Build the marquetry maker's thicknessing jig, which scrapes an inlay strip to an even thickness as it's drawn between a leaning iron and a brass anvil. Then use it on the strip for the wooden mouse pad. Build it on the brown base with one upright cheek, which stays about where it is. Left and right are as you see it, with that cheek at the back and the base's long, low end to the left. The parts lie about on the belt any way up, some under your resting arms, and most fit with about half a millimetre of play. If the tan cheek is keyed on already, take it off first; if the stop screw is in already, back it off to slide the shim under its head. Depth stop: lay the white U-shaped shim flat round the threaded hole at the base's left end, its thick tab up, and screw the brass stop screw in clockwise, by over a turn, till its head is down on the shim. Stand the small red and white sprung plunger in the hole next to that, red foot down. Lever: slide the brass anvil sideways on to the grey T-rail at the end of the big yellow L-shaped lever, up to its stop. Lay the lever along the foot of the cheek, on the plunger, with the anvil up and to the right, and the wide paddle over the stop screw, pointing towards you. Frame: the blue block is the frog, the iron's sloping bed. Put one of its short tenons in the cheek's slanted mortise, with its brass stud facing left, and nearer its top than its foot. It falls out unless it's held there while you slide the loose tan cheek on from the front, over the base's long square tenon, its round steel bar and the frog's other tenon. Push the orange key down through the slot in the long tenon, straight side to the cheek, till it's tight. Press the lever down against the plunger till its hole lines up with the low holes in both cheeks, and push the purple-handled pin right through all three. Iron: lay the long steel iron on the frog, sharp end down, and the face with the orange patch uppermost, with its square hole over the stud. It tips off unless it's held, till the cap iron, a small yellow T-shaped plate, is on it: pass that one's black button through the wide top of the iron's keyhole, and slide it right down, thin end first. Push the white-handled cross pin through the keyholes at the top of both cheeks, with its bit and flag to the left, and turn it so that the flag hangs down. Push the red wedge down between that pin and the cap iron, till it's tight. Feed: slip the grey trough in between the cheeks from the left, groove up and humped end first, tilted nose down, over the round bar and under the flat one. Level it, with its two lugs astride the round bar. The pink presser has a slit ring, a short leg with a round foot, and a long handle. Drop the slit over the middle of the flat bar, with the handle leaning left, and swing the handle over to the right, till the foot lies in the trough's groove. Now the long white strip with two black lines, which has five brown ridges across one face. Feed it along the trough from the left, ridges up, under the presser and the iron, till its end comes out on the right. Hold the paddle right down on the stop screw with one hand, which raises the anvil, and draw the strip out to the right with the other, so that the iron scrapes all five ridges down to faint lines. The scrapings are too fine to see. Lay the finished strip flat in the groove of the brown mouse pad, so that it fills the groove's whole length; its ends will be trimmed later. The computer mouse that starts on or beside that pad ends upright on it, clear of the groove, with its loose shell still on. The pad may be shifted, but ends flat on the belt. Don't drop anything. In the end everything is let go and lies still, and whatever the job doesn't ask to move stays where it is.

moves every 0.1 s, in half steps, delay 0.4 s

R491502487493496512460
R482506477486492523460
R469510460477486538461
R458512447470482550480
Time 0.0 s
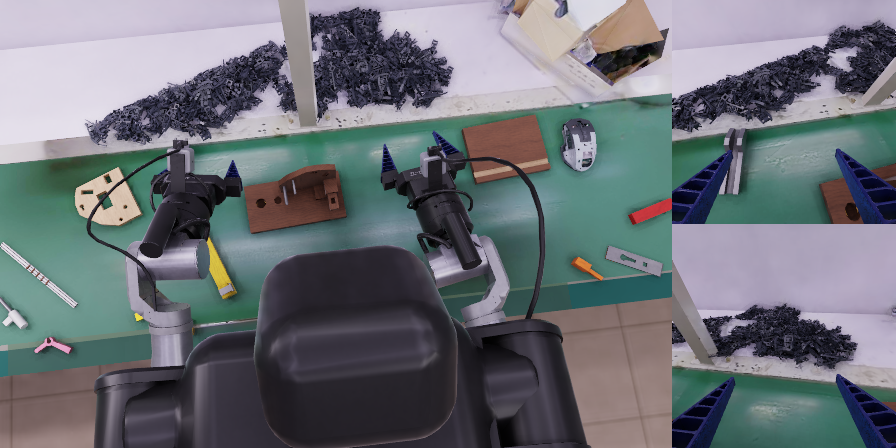C578 R539759347475526593597502525104e574721219 L437760337507558581600498494103e435726217

R456510443470480552492
R456510443470480552500
R454518437462480547500
R449520430459478543500
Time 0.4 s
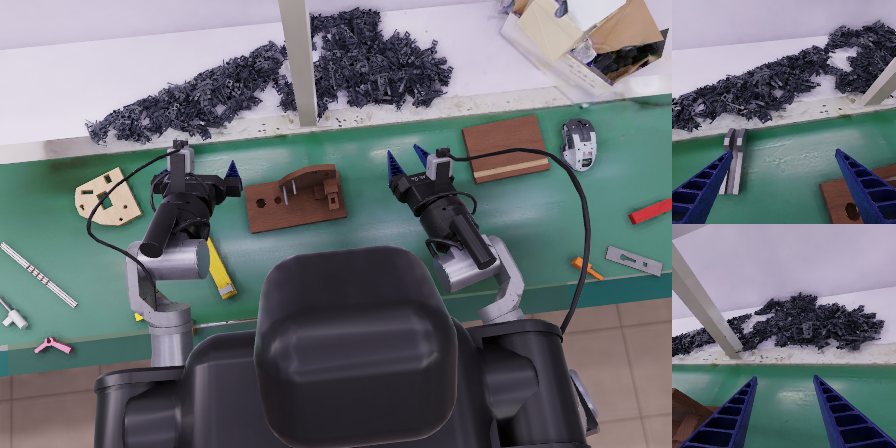C578 R534760341462530587591529530056e585717222 L437760337507558581600498494103e435726217

R441520422452476533500
R440524415446474524500
R434514417446474522500
R436516415447474518500
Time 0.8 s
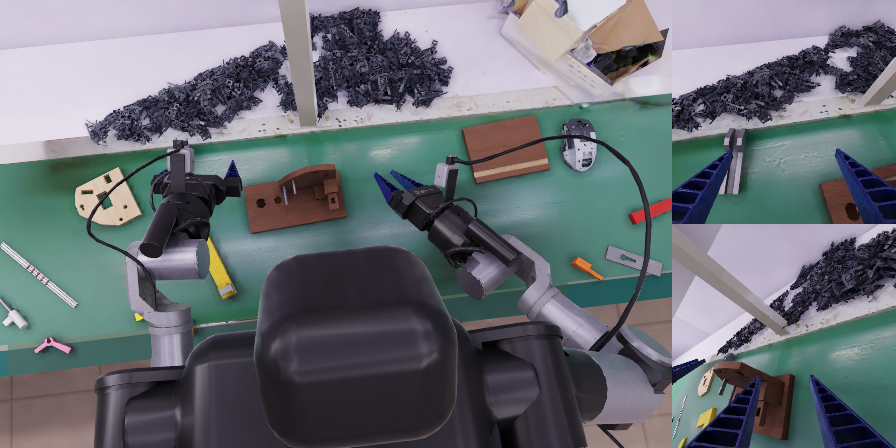C578 R524762328438531572567569528051e606702237 L437760337507558581600498494103e435726217

R440518415445478508500
R442520416444482498500
R436516413445484490500
R434516411443486482500
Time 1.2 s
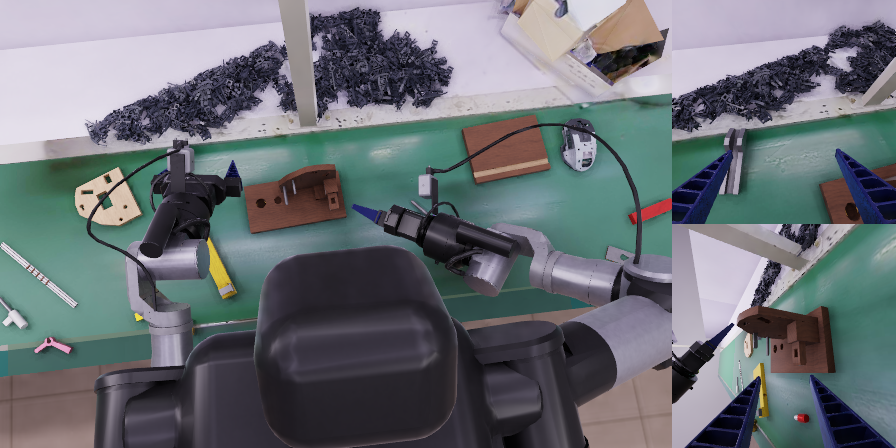C578 R511765311420540545547588504051e610689260 L437760337507558581600498494103e435726217

R434514413444488476500
R436512413446490474500
R442512420452498464500
R449516426457504455500
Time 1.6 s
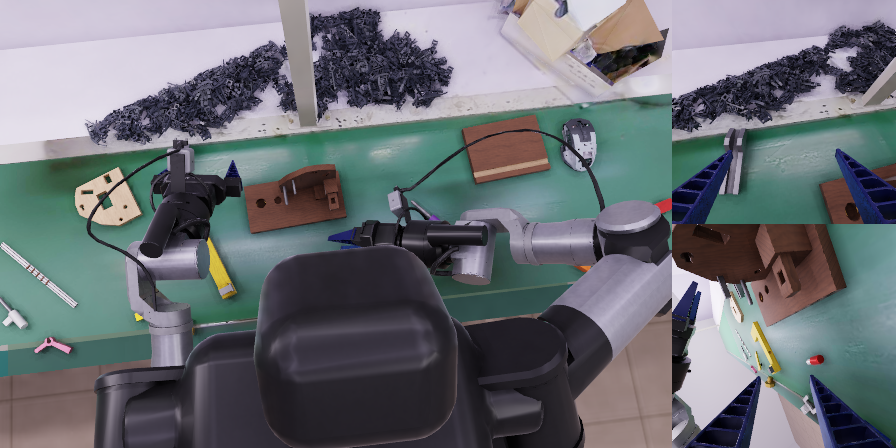C578 R499770293419556515550581471051e602683277 L437760337507558581600498494103e435726217

R443504432459510455500
R447506434463512451500
R459504455473508460500
R470504470482506471500
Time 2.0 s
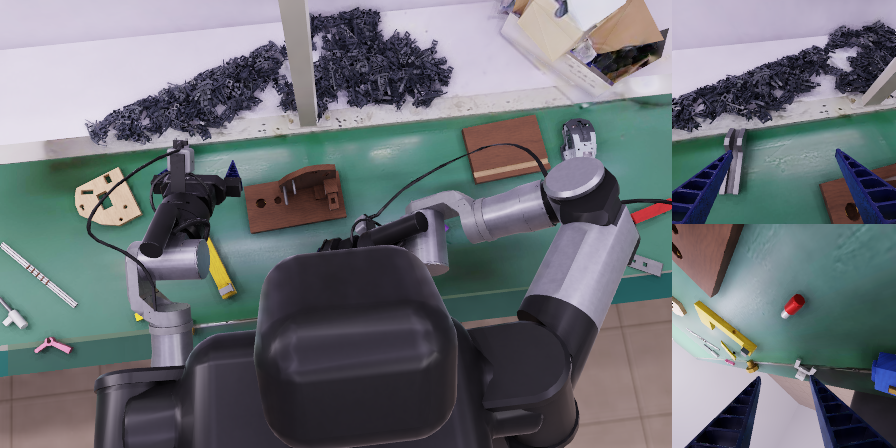C578 R487774276435575488568549445051e586681292 L437760337507558581600498494103e435726217

R481506485489506481500
R485502487493502489500
R494502496495502492500
R494500500
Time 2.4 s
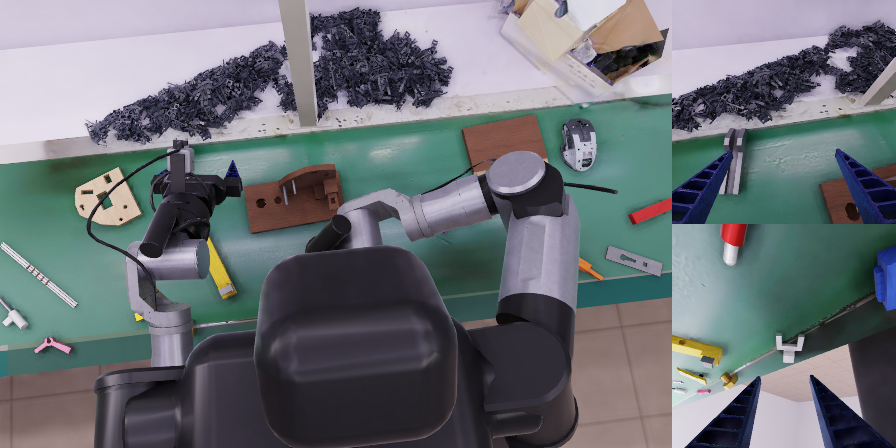C578 R478776263460587471573510432051e568687296 L437760337507558581600498494103e435726217

hold
hold
hold
hold
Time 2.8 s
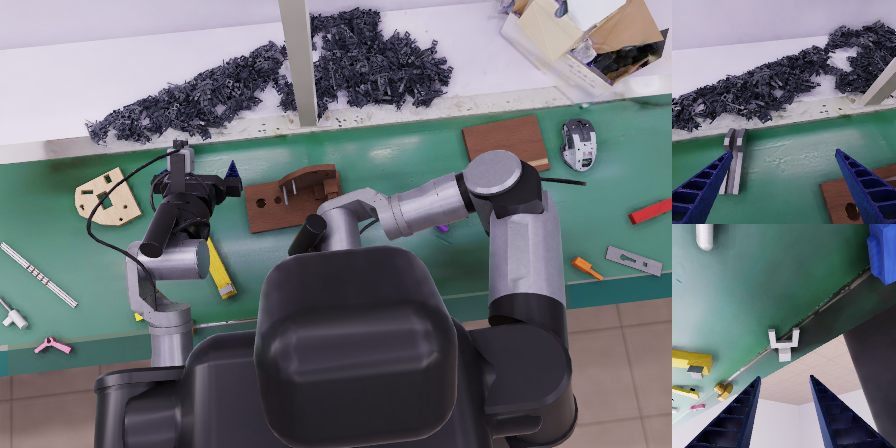C578 R476776261467588467571501430051e561688297 L437760337507558581600498494103e435726217

R511496513510490501500 L508504478500506500460
R524492526522480502500 L515508459498512502460
R545486543536466503500 L523516427496518504460e443474434
R558482552546456505500 L531518406498524504460e432460415
R564480561548454505500 L536524394496526504472
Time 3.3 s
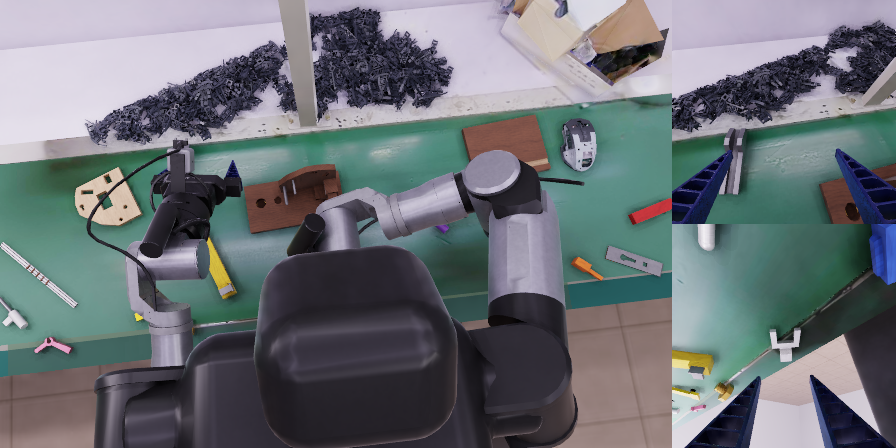C578 R476776261467589467572502431051e561687297 L438760337507558581600497493096e434725215

R568480561548454503500 L535522398496522504489
R571478567550454504500 L535520398498522504500
R573476565548452503500 L536520396496522502500
R575476568548454503500 L534522396496520502500
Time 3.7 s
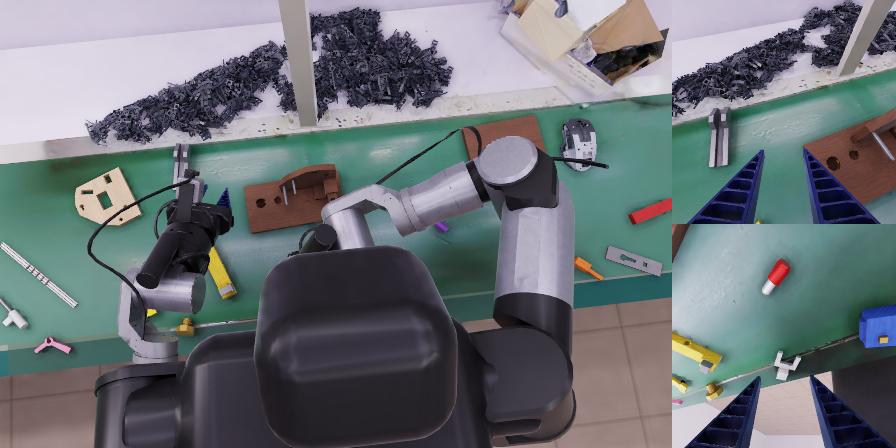C578 R485773272470594486587521456051e566679300 L443763321518559579598499479036e425720202

R577476568546456505500e597474463 L533522398496520502500
R577476566546454505500e606478447 L536522396496520502500
R575476566546456505500 L536520396496520504500
R574480561546456505500 L538522394496522504500
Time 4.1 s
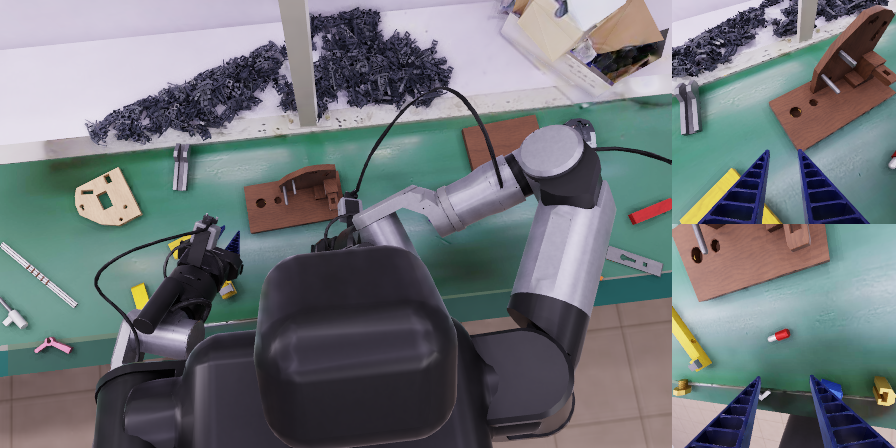C578 R499769287468594511595532499051e578670299 L450767300528561574593501463030e419709186

R574482561546456503500e588480420 L536520396496522502500
R572484557546458503500e578488415 L534524394494522502500
R566482559548460505500 L534524394494524504500
R555490542536468503500 L526520416496520504500
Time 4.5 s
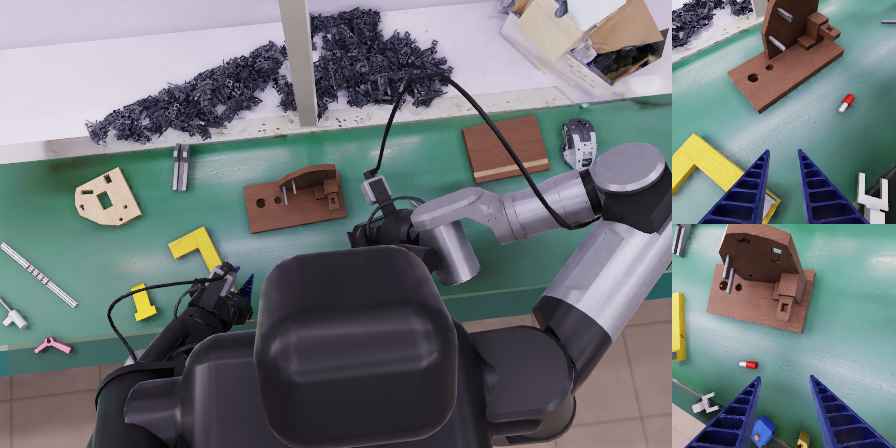C578 R514763303456584531585528544051e598663288 L457771279538563567586503449030e413696177

R544496531524476502500 L521516437496514502500
R528496522516484501500 L513510459498510502500
R523500516512492501500 L508508471498508500500
R512500507506496500500 L503504482
